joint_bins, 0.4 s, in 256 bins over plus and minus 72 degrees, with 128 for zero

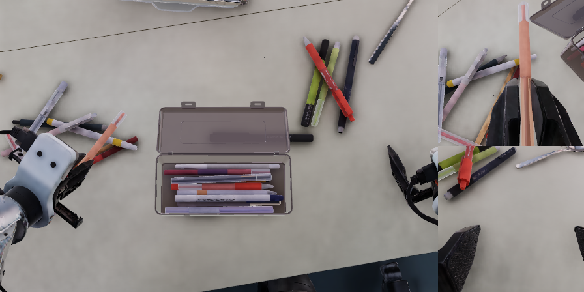R joints 12 -35 -23 0 17 15 37, 275 -320 35, 89 13 -44, 22 -97 15, 82. L joints -24 56 -7 -23 -41 65 -30, 305 137 89, 52 -53 -67, -71 -70 0, 10. Camera 142 -15 844, 20 -3 -98, -15 -99 0

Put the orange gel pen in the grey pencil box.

128 128 128 128 128 128 128 255 86 112 78 141 147 110 95 0
